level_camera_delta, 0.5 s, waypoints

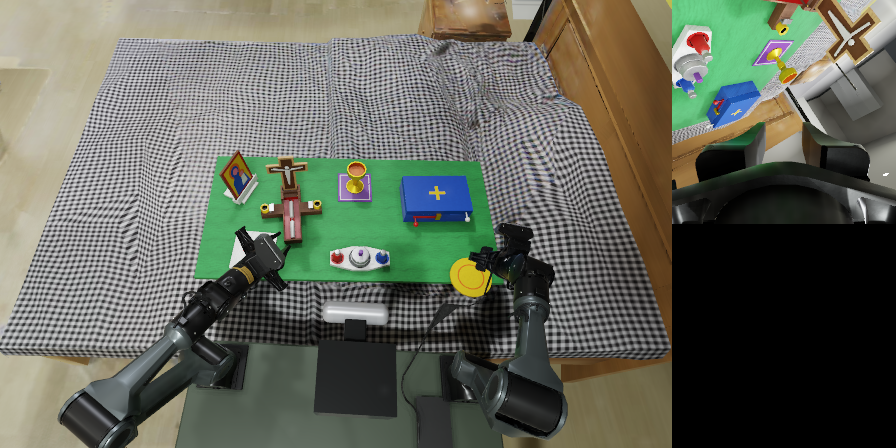R 413 896 380, 14 87 47, -96 0 29, 66. L -117 829 394, 47 44 77, -57 -52 64, 33. Camera 1347, 1 88 47, 100 -2 0

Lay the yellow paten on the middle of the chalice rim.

R508492506504504498501 L575507498511529510499
